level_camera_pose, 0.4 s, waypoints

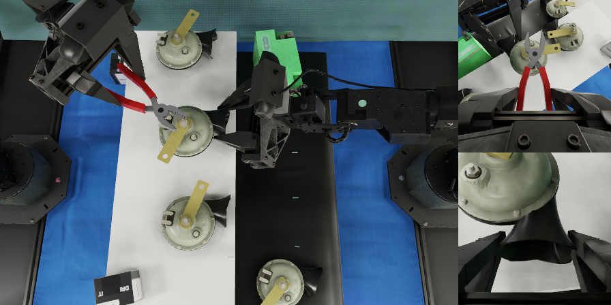R -14 558 217, -86 50 10, 12 1 99, 48. L -148 462 234, 41 86 -30, -56 -2 -83, 47. Camera 811, 0 96 28, 100 0 0
R496639304414550510512501599048 L463615309541586470444498417047

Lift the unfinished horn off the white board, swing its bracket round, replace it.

R497635300412547510511500599004 L463615309541586470444498417044
